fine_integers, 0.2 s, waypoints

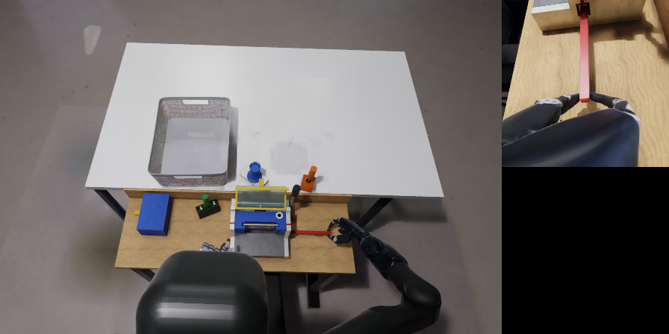R 399 -350 -41, -7 73 -68, 99 -2 -13, 11, tips -17 100 164, -18 131 176, -22 93 113, -40 97 114, -58 100 109. L 320 14 81, 88 -37 -30, 15 -38 91, 25, tips -11 110 155, -12 160 164, 3 107 105, 22 112 108, 41 115 108. Camera 29 -47 1141, 48 -1 -88, 2 -100 2
39930,-35043,-4132,-17691,-16429,-6343,1126,-1749,10023,16380,-1811,13114,17643,-2184,9287,11334,-4016,9722,11370,-5793,9965,10869,31979,1380,8065,18151,8495,9891,2454,-1141,11041,15543,-1171,15987,16374,274,10711,10513,2238,11204,10763,4074,11474,10848

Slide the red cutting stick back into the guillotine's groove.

39878,-34410,-4141,-17660,-16466,-6342,0,-1750,9993,16395,-1811,13119,17645,-2184,9287,11334,-4016,9722,11370,-5793,9965,10868,32003,1383,8078,18142,8502,9898,3097,-1140,11077,15532,-1170,15946,16370,274,10711,10513,2238,11203,10762,4074,11474,10848
